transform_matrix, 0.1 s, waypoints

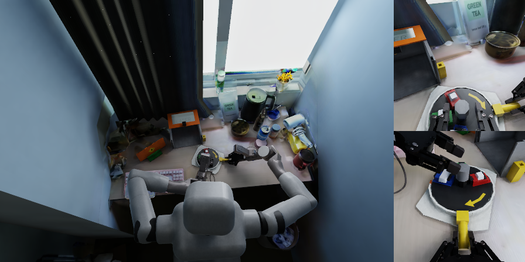R 429 -162 20, 13 80 -58, 99 -16 0, 16. L 432 -40 85, 88 -29 -39, -31 -95 1, 43. Camera -105 27 1335, 50 -1 -87, -5 -100 -2
right matrix: 0.090 0.988 0.127 0.429 0.576 -0.156 0.802 -0.162 0.812 0.001 -0.583 0.020; gripper: 0.016
left matrix: 0.371 -0.307 0.876 0.432 -0.113 -0.952 -0.286 -0.040 0.922 0.007 -0.388 0.085; gripper: 0.043

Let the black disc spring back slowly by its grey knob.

right matrix: 0.095 0.987 0.132 0.429 0.567 -0.163 0.808 -0.162 0.818 -0.002 -0.575 0.020; gripper: 0.000
left matrix: 0.373 -0.305 0.876 0.445 -0.113 -0.952 -0.283 -0.043 0.921 0.006 -0.390 0.065; gripper: 0.044
